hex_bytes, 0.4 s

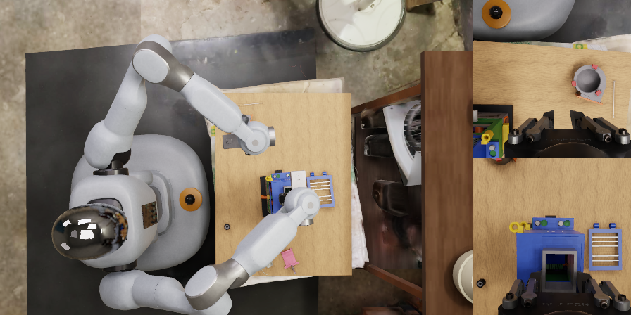R 222 1700 -115, 1 100 0, 100 -1 7, 44. L 83 1740 68, -1 100 0, -9 -1 100, 23. Camera 1992, 2 100 1, 100 -2 0

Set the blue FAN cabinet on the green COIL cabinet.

7FE8107FC80080780771787D7A383881B7F97ABC4E
